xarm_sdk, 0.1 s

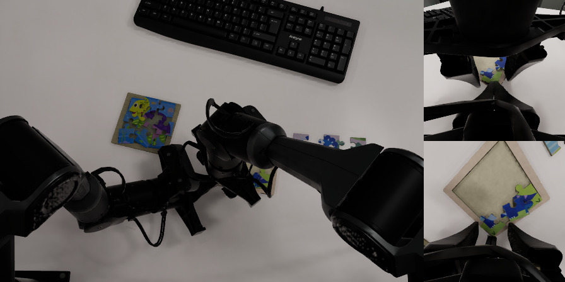R 230 -18 18, 1 0 -100, -78 -63 0, 49. L 219 4 15, 35 -77 -53, -91 -42 0, 0. Camera 7 -9 852, 33 2 -94, 3 -100 -1
right.set_servo_cartesian([230.4, -17.8, 17.5, -179.9, -0.4, -51.0])
right.set_gripper_position(416)
left.set_servo_cartesian([218.9, 4.4, 15.0, 179.7, -58.0, -65.0])
left.set_gripper_position(0)

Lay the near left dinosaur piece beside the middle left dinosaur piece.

right.set_servo_cartesian([229.1, -19.5, 15.6, -180.5, -0.5, -51.0])
right.set_gripper_position(369)
left.set_servo_cartesian([218.0, 6.2, 11.5, 179.0, -56.4, -64.3])
